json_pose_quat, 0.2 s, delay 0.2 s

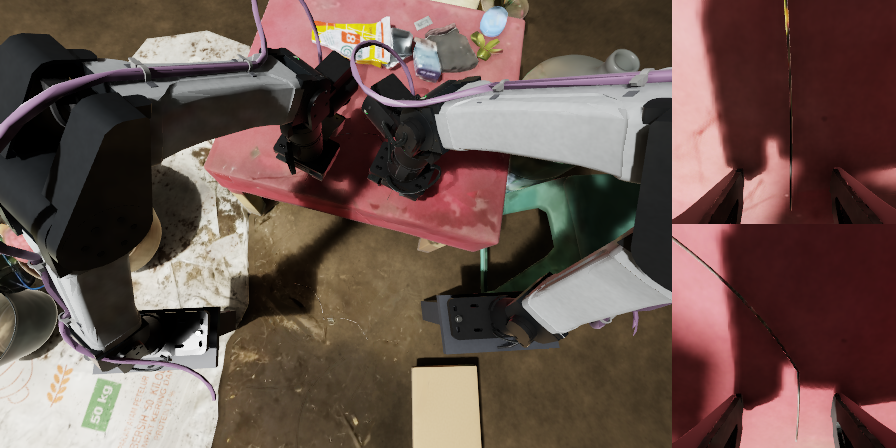R 261 -135 13, 1 1 -100, -49 -87 -2, 45. L 306 29 16, 1 -1 -100, -51 -86 0, 44. Camera 56 1 563, 23 -3 -97, -5 -100 2
{"right": {"position": [0.261, -0.135, 0.013], "rotation": [0.007, -0.968, 0.252, -0.005], "gripper": 0.045}, "left": {"position": [0.306, 0.029, 0.016], "rotation": [0.003, 0.965, -0.263, 0.008], "gripper": 0.044}}

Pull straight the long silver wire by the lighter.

{"right": {"position": [0.254, -0.137, 0.008], "rotation": [-0.004, -0.968, 0.252, 0.006], "gripper": 0.044}, "left": {"position": [0.300, 0.032, 0.009], "rotation": [-0.003, 0.965, -0.261, -0.008]}}
